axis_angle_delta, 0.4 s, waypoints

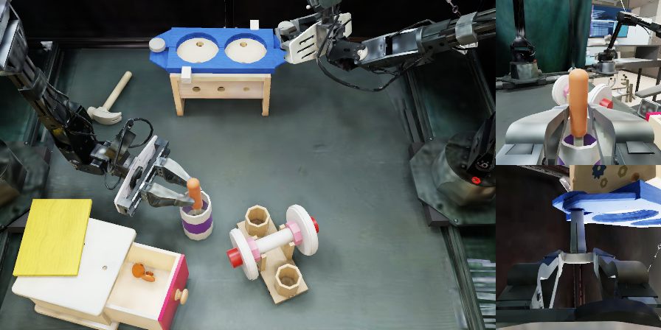R 266 -116 198, 76 56 -33, -58 81 3, 31. L -77 64 123, -39 -92 1, -92 39 0, 20. Camera -500 -11 857, 55 -3 -84, -2 -100 2

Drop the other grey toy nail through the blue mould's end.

right position: -0.3 -0.2 -0.1; rotation: 0.73 -0.63 0.27 0.3; gripper: 1.8
left position: 0.0 0.0 0.0; rotation: 0.09 -0.99 -0.11 0.2; gripper: 0.6
